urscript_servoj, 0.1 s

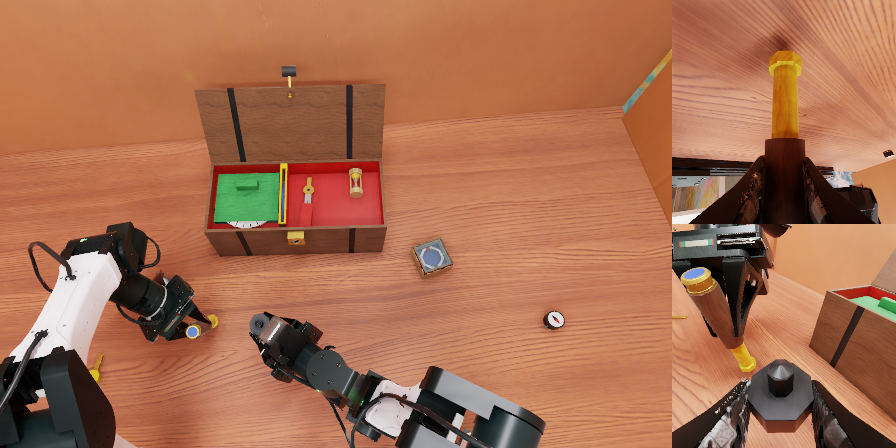R joints 57 100 23 65 8 -7, 249 84 124, 65 73 -21, 76 -63 15, 35. L joints 6 105 74 -77 27 -31, 267 202 104, -22 -48 -85, 69 -69 21, 26. Camera 62 -36 909, 43 -3 -90, -9 -100 -1
servoj([0.9935, 1.7449, 0.4032, 1.1259, 0.1338, -0.1176]) # right
rq_move(161) # right
servoj([0.1030, 1.8386, 1.2968, -1.3451, 0.4698, -0.5375]) # left
rq_move(187) # left

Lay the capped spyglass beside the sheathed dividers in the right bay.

servoj([1.0153, 1.8116, 0.3821, 1.2442, 0.1619, -0.1524]) # right
rq_move(255) # right
servoj([0.0990, 1.8637, 1.3021, -1.3607, 0.5311, -0.5827]) # left
rq_move(255) # left
